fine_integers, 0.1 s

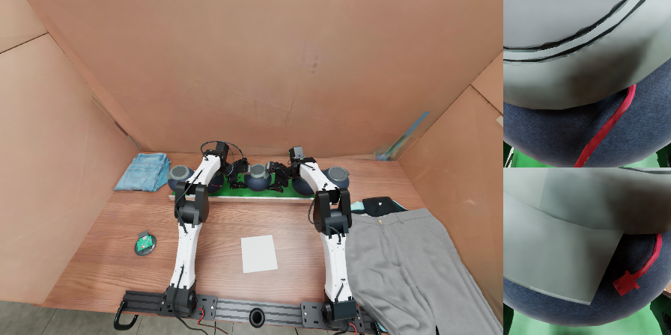R 519 -39 90, 17 69 -70, 98 -11 14, 94. L 523 85 89, 13 -68 -72, -99 -4 -15, 94. Camera -46 13 850, 64 5 -76, 6 -100 -1
51918,-3904,8998,-18609,-17660,-9104,9360,52343,8495,8855,18127,-18476,8670,9360

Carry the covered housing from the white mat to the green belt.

51561,-4461,9615,-18684,-17941,-8967,9360,52051,9268,9774,18099,-18488,8669,9360
